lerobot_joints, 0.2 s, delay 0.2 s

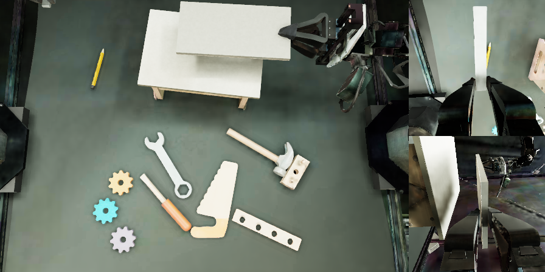R joints -58 -5 65 -59 -73 -65, 173 -155 204, 6 100 -1, -1 1 100, 8. L joints 46 -10 18 4 78 -42, 240 264 211, 10 0 -100, -4 -100 -1, 14. Camera -113 -10 711, 20 -1 -98, -1 -100 1
{"right_j1.pos": -58.5, "right_j2.pos": -5.2, "right_j3.pos": 65.1, "right_j4.pos": -58.5, "right_j5.pos": -72.8, "right_j6.pos": -65.2, "right_grip.pos": 13, "left_j1.pos": 46.3, "left_j2.pos": -10.0, "left_j3.pos": 18.0, "left_j4.pos": 4.2, "left_j5.pos": 77.6, "left_j6.pos": -42.4, "left_grip.pos": 23}

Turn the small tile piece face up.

{"right_j1.pos": -55.7, "right_j2.pos": -10.1, "right_j3.pos": 66.7, "right_j4.pos": -54.2, "right_j5.pos": -69.2, "right_j6.pos": -18.3, "right_grip.pos": 0, "left_j1.pos": 46.3, "left_j2.pos": -10.0, "left_j3.pos": 18.0, "left_j4.pos": 4.2, "left_j5.pos": 77.6, "left_j6.pos": -42.4, "left_grip.pos": 0}
